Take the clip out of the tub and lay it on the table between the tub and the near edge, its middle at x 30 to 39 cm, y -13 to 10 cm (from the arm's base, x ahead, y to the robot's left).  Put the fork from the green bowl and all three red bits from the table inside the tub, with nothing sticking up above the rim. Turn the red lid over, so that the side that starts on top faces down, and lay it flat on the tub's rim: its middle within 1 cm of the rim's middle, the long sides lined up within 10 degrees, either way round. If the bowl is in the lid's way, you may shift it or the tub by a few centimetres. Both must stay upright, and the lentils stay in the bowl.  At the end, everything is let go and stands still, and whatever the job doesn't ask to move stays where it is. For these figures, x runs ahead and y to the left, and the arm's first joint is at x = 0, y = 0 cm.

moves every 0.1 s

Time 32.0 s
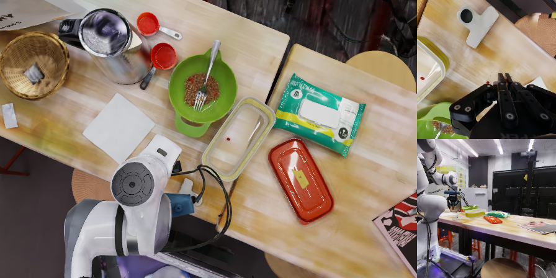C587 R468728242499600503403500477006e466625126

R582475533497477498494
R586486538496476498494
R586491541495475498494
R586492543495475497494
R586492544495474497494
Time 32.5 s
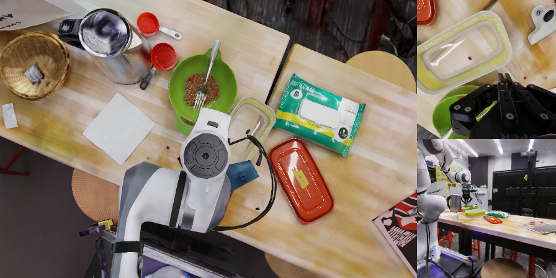C587 R498723256499600504413501450006e470624140

R575509538495473497494
R565526532495471497494
R542543521495474498494
R524552514497478499494
R511548509498482500494
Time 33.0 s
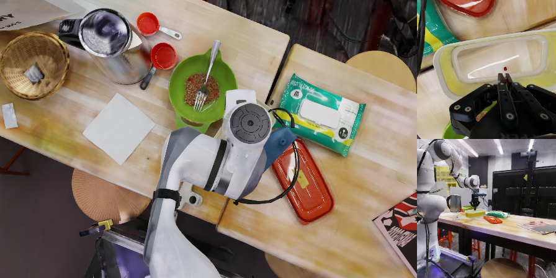C587 R516735264501600500432501427006e474626159

R506541506499485500494
R504529502500489501494
R503521500501492501494
R502510499501494501494
R502503499501496501494
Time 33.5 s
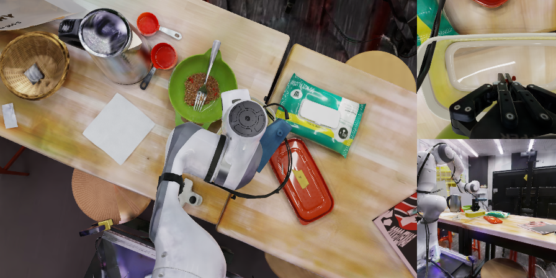C587 R516746265501600499440500420006e475628166

R502499499501497501521
R502498499501498501521
R502498499501498501520
R502498499501498501511
R502498499
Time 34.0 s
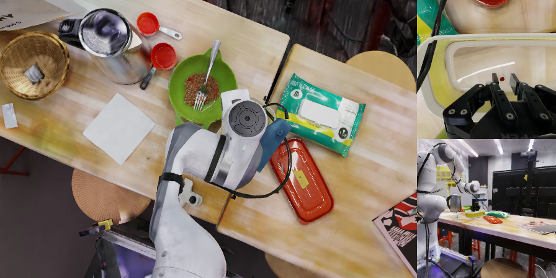C587 R516746265501600499441500420027e475628166

R502498499
R502498499
R502498499
R501498499
R500498499
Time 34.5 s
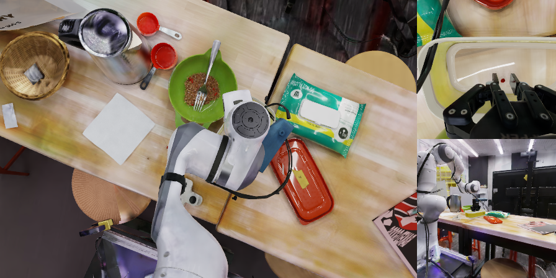C587 R517746265501600499442500419027e475628166

R499498500
R498498500
R498498500
R499498499
R499498499
R500498499
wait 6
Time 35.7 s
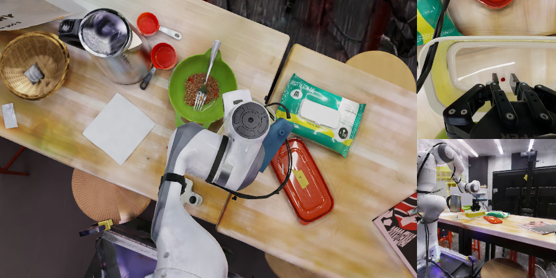C587 R517746265501600500442500418027e475628166

hold
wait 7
R499484499500496500500
R497468499500491500500
R492444498500482500500
R487425496499475500500
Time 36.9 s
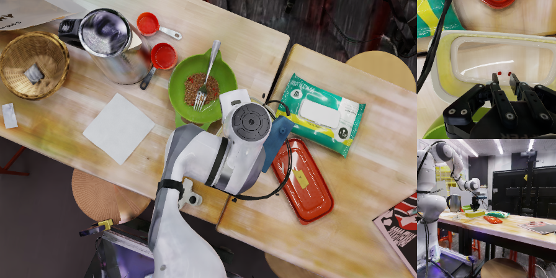C587 R515738265499600501450501413027e474627161

R466432492499470499500
R447448487499467498500
R429474482498467498500
R419494479498468497500
R417507476497469497500
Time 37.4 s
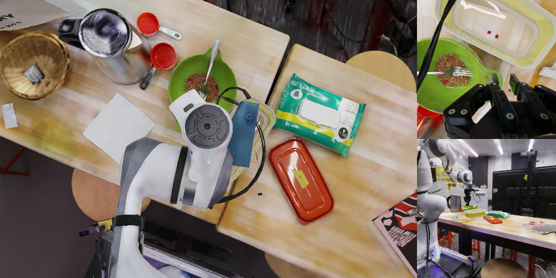C587 R491722262498600502487501401027e470624148

R419511474498470497500
R435525478499475497500
R450537483500480497500
R473547491501487498500
R490552497501492498500
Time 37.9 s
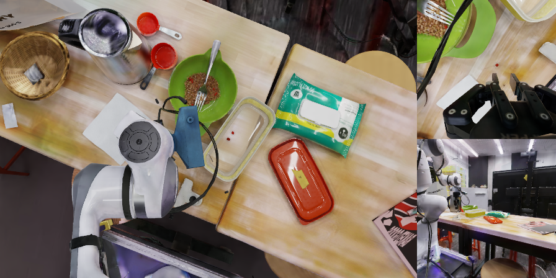C587 R468732254499600499513500401027e468624143

R500548502501496498500
R503543505501497498500
R503533507
R503525508
R503515509
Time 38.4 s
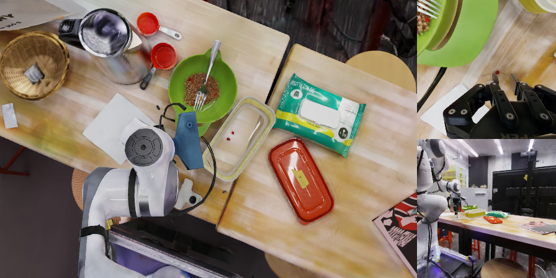C587 R467746253499600500515500401027e468624147

R503508509
R503504508
R503503508
R503503508
R503503508
R503503508
R503503508
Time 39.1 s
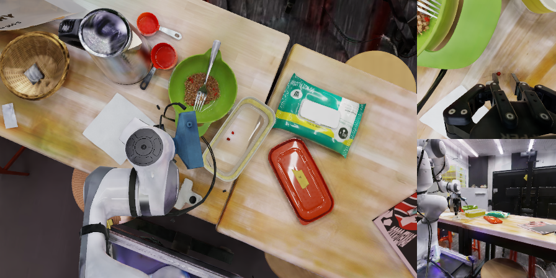C587 R468746253499600500515500401027e468624148

R503503507
R502502505
R501501504
R500499504
R499498504
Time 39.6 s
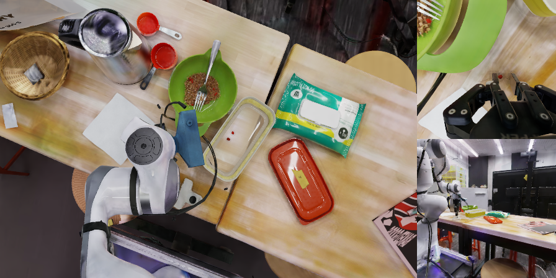C587 R468747254501600501516500401027e468624150

R499498503
R499498503
R500498503
R500498503
R500499502
R499499502
R499499502
R499498502
R499498502
R500498502
R500498502
R500498502
R499498502
R499498502
R499498502
R500499502
R500499502
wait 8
R500502499
R500504499
R500506499
R500507500
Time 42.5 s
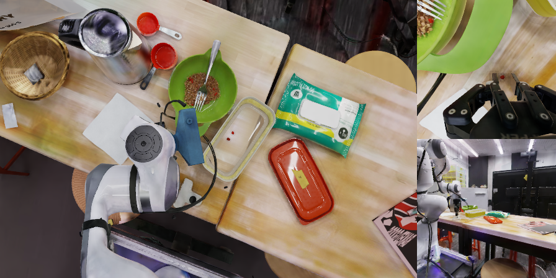C587 R468748255501600500517500401027e468624151

R500507500
R500506501
R500506502
R500505502
R500505502
R500505502
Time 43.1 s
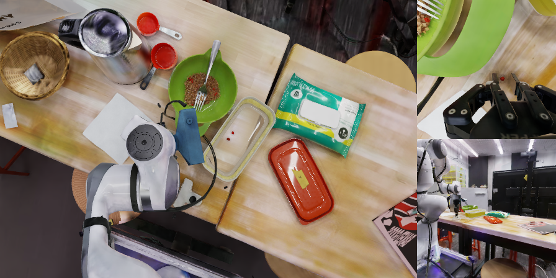C587 R468749255501600499517499401027e468624152

R500505501501500501473
R500505501501500501473
R500505501501500501476
R500505500500500500485
R499505499500500500493
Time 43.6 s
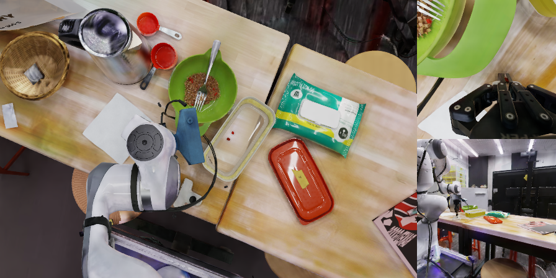C587 R469749255501600500516500401007e468624152

R499505499500500500493
R499505499500500500493
R499505499
R499505499
R499505499
R499505499
R499505499
R499505499
R499505499
R499505499
R499505499
R499505499
R499505499
R499505499
R499490499
R499475499
R500450500
R501427498
R520421501500506501493
R538426504501512501493
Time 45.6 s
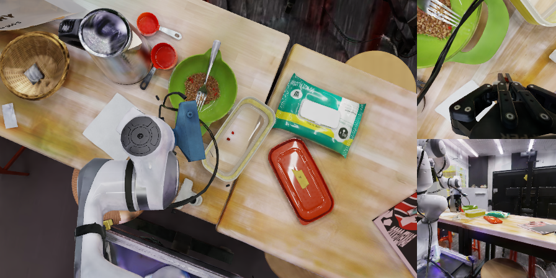C587 R470733258500600500515500401007e468624147

R561448508500519500493
R575469512499523500493
R580484516498525500493
R580491519498526500493
R579495522497527500493
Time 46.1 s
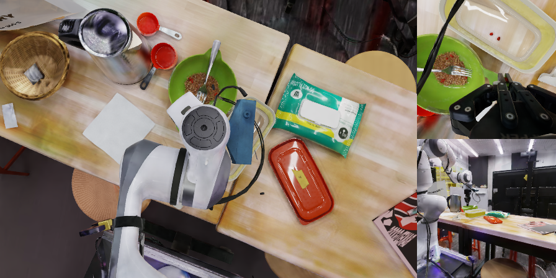C587 R499722263500600502488502401007e471624149

R577497524497528500493
R561515521497529501493
R546533518498529501493
R523546513499526502493
R508551511500522502493
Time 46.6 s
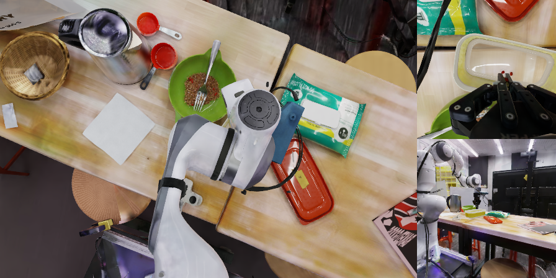C587 R520732268502600499457500410007e475627163

R499545508501518502493
R496538505502516502493
R495527502503513502493
R495518501503510503493
R495508500503508503493
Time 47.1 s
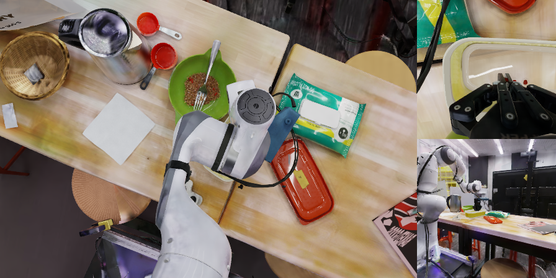C587 R521746270502600497446499416007e476630171

R495502500503506502493
R496498500503505502521
R496498499503504502521
R495498499503504502520
R495498499503504502511
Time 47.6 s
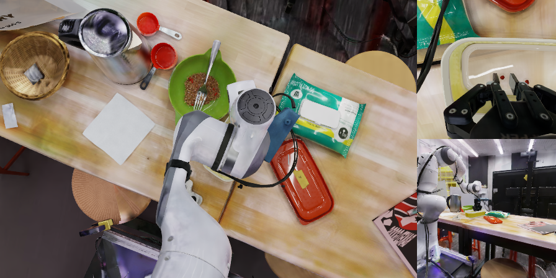C587 R521746270502600497444499417026e476630172

R495498499503504502500
R495498499503503502500
R495498499503503502500
R496497498502503502500
R496497498502503502500
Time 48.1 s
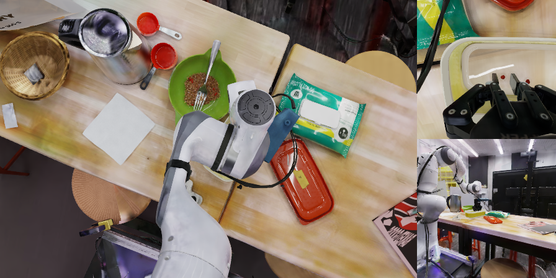C587 R521747270502600498443499418027e476630172

R496497498502502502500
R496497498502502502500
R496496498502502502500
R496496498502502502500
R496497498502502502500
R496497498502502502500
R496496498502502502500
R496496498502502502500
R496496498
R496496498
R496496498
R496497498
R497497497
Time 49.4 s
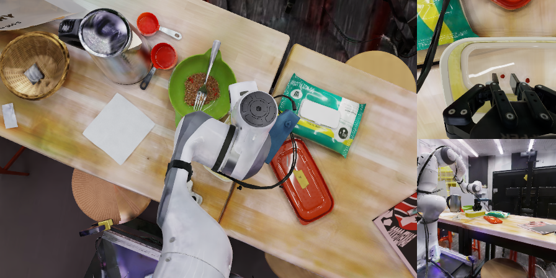C587 R521747270500600499442500419027e477630171

R497497497
R498498498
R498499499
R498499499
R498499499
R498499499
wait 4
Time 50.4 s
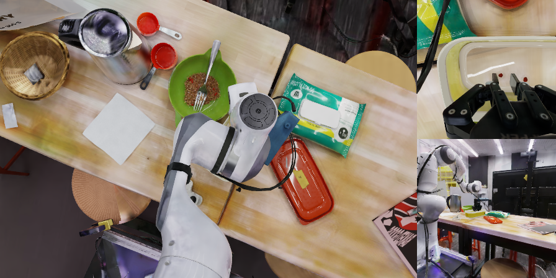C587 R520746270500600500442500419027e476630170

hold
hold
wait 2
R500486501503508501500
R500471501506516501500
R500448501510528503500
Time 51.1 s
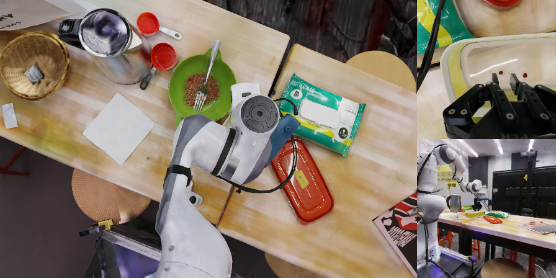C587 R520742271499600503434502425027e476629167

R499431500513537504500
R490430506516544505500
R481436511517547506500
R464459525517548507500
R451479538516548507500
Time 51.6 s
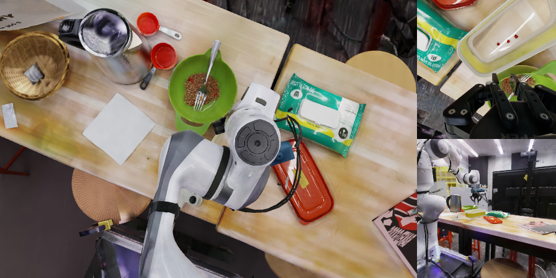C587 R515718277502597526404508475027e473625153

R444497548515547507505
R443506553514546506505
R457516548511537504500
R470524545509530503500
R487530535505519501500
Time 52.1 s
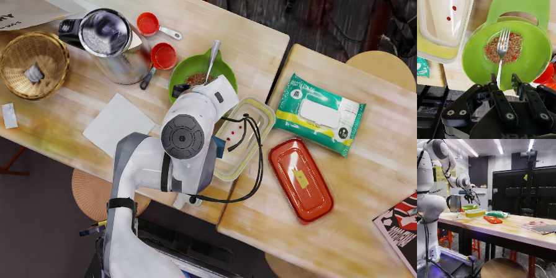C587 R496718293511591540404500526033e470625156

R499532528502511500500
R505527521500505499500
R507520517
R506512514
R506506512
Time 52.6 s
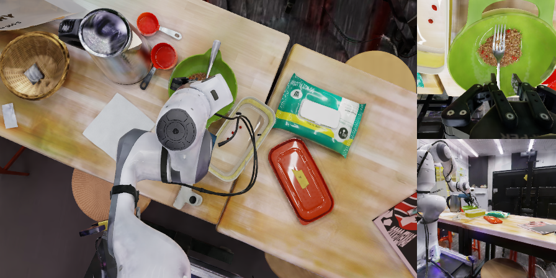C587 R495726297512590541406498533033e470627162

R506504511
R506503510
R506504510498500498500
R506504509498500498500
R506505509498500498500
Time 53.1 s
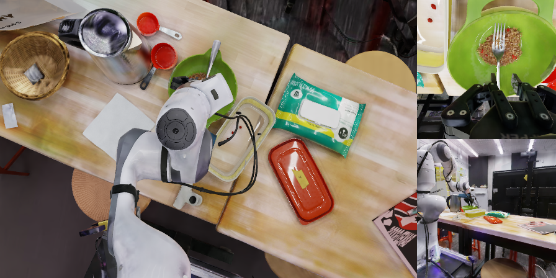C587 R495726298512590541406497534033e470627163

R506505509498499498500
R506505509498499497500
R506505509498499497500
R506505509498499497500
R506505509498500498500
R506505509498500498500
R505505508
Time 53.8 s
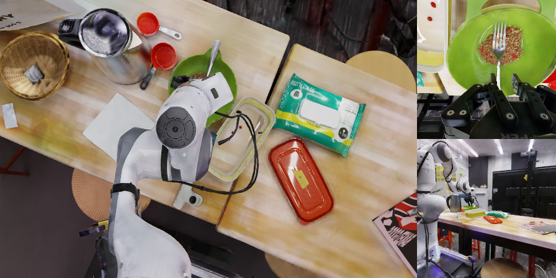C587 R495726298513590541406498534033e470627163

R505504507
R505503506
R504503505
R504503505
R504503505
R504503505
R504503505
R504503505
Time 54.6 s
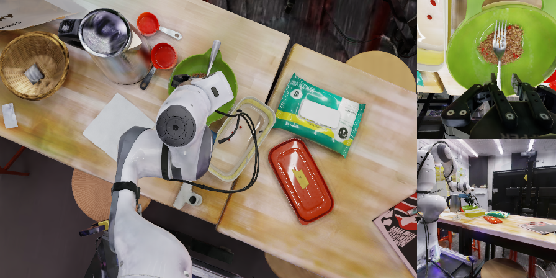C587 R495726299513590541406498534033e471627164

R503503504
R502503502
hold
hold
R499499498
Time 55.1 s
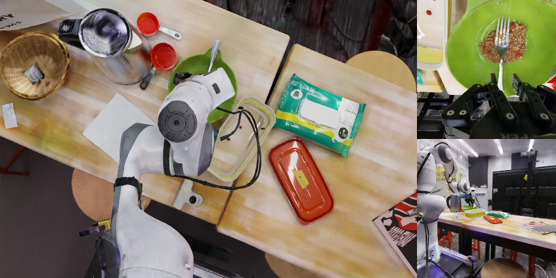C587 R497727301514590540406500534033e471628166

R499499497
R499499498
R499499497
R499499497
R499506501499499500500
R500513504
R501520508
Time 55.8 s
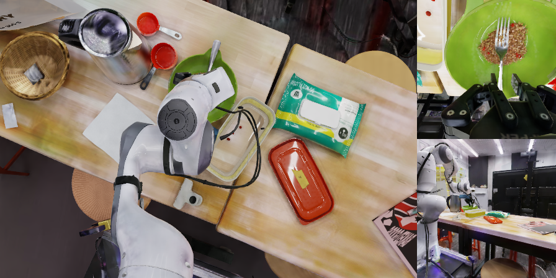C587 R497729301514591539406500534033e471628167

R503525511500498500500
R503523513
R503520513
R503515512
R503510510
